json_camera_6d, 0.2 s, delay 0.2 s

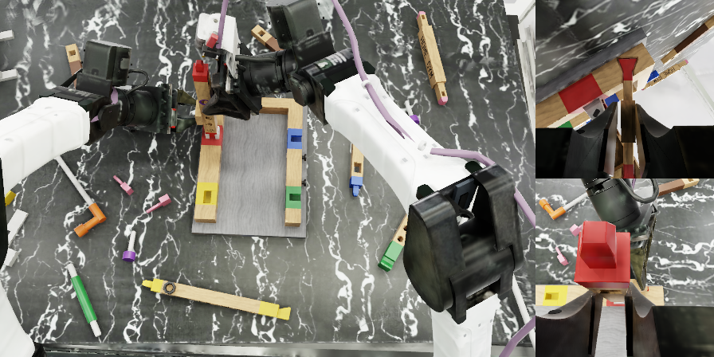R -92 -121 722, -92 9 38, 4 -94 34, 20. L -123 -119 825, 54 -10 83, 7 -98 -16, 13. Camera 803, 2 -34 -94
{"right": {"position": [-0.092, -0.121, 0.722], "rotation": [-0.385, -0.331, -0.861, 0.043, -0.939, 0.342], "gripper": 0.020}, "left": {"position": [-0.123, -0.119, 0.825], "rotation": [-0.836, -0.150, 0.528, 0.073, -0.984, -0.164], "gripper": 0.013}}

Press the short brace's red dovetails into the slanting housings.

{"right": {"position": [-0.097, -0.117, 0.722], "rotation": [-0.379, -0.320, -0.868, 0.022, -0.941, 0.337], "gripper": 0.007}, "left": {"position": [-0.133, -0.120, 0.822], "rotation": [-0.837, -0.149, 0.526, 0.072, -0.984, -0.164], "gripper": 0.024}}
